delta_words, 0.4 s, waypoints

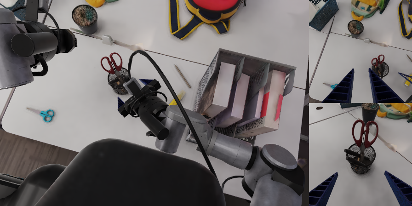R -90 800 253, -53 58 62, 76 0 65, 103. L -254 575 327, -1 82 57, 100 0 1, 33. Camera 929, 0 97 24, 100 0 0

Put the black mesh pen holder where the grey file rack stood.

done
